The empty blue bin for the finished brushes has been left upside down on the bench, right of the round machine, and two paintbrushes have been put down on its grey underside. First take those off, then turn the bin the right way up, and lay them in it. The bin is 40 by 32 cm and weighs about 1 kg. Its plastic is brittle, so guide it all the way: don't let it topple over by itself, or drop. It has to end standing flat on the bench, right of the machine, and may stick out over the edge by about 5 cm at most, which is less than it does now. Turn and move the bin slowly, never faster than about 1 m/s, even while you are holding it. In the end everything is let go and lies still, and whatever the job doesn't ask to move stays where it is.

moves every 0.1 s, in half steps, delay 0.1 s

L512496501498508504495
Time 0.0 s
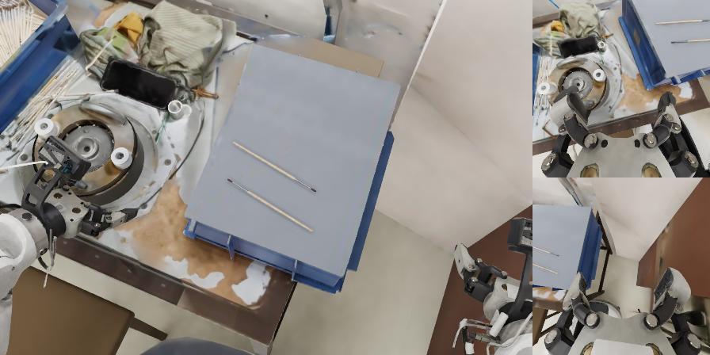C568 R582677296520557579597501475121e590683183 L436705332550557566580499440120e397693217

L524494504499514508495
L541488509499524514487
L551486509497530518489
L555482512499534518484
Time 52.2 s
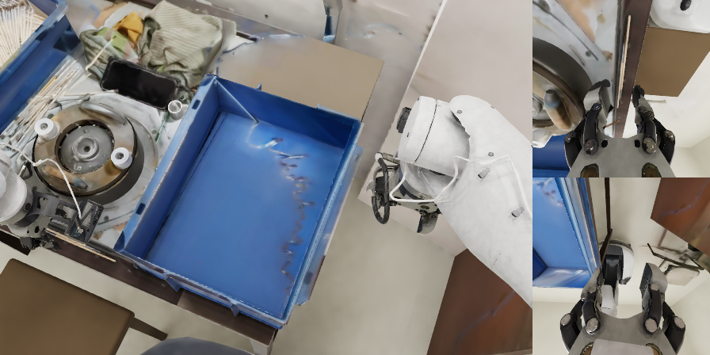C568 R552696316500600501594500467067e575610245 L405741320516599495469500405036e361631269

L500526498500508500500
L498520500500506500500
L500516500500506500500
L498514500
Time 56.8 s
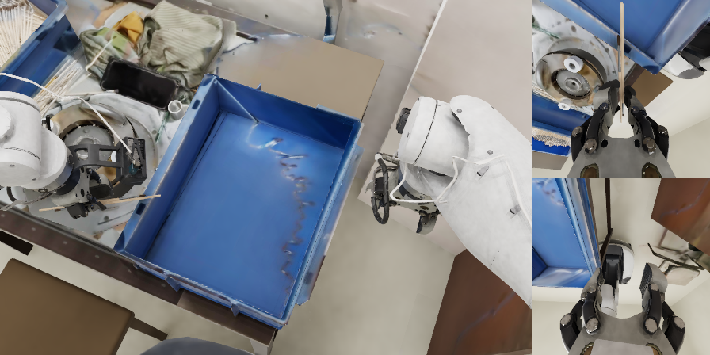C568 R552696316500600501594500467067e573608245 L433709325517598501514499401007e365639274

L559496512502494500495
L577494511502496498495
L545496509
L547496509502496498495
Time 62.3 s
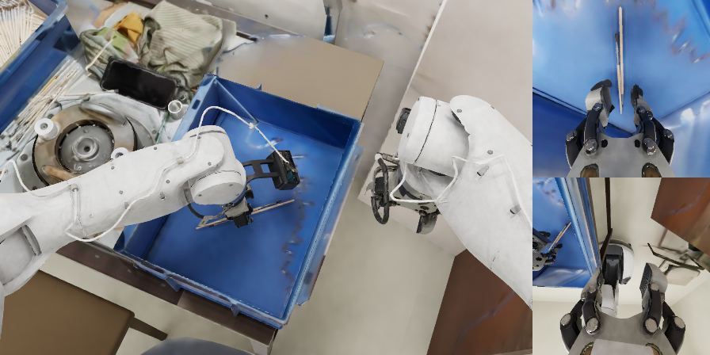C568 R552696316500600501594500467067e573608245 L490739332516599504530499404032e409666297

L506384506502500498511
L504382506502500498508
L504382506502500498511
L504384506502500498507
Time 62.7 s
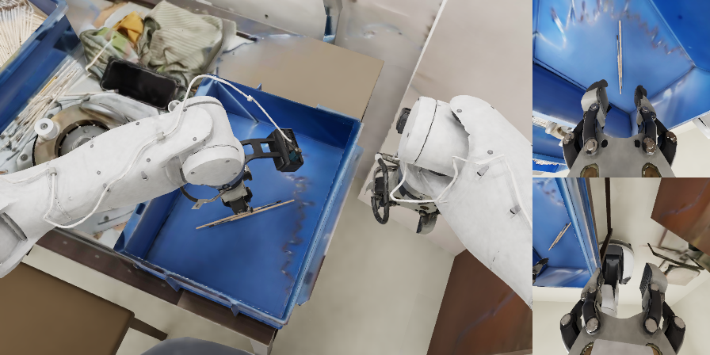C568 R552696316500600501594500467067e573608245 L490714331516599503530498405046e407658301

L503428508
L499474508
L496500500
L498498500
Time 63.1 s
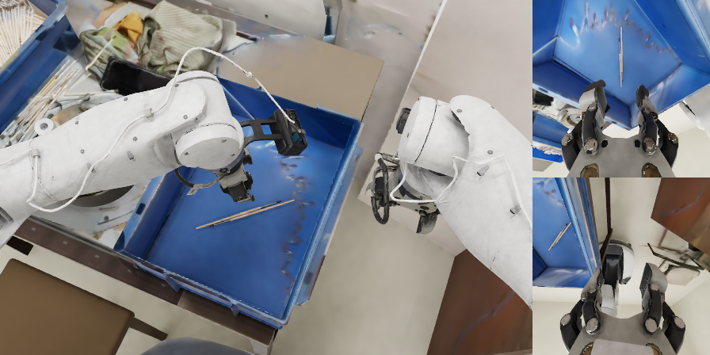C568 R552696316500600501594500467067e573608245 L490706332517598504530499405049e406651303

hold
hold
hold
hold
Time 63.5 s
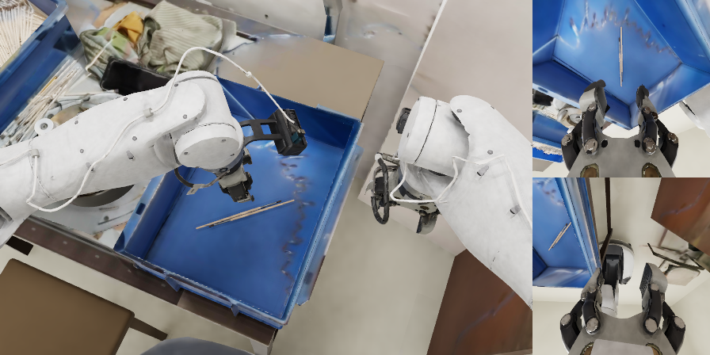C568 R552696316500600501594500467067e573608245 L490706332517598504530499405049e406650303

hold
hold
hold
hold
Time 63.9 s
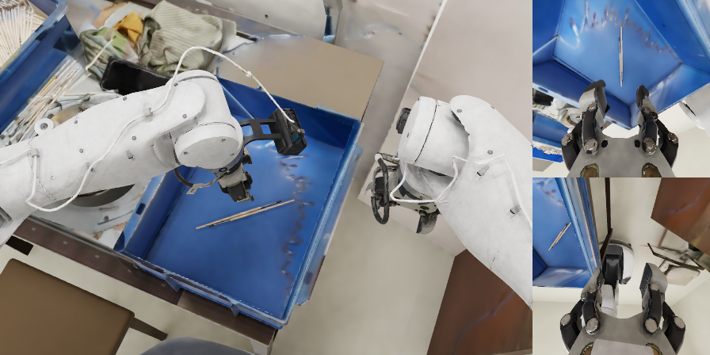C568 R552696316500600501594500467067e573608245 L490706332517598504530499405049e406650303

hold
hold
hold
hold
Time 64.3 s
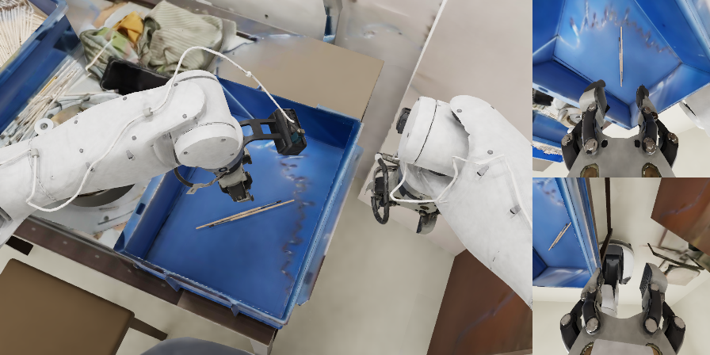C568 R552696316500600501594500467067e573608245 L490706332517598504530499405049e406650303

done
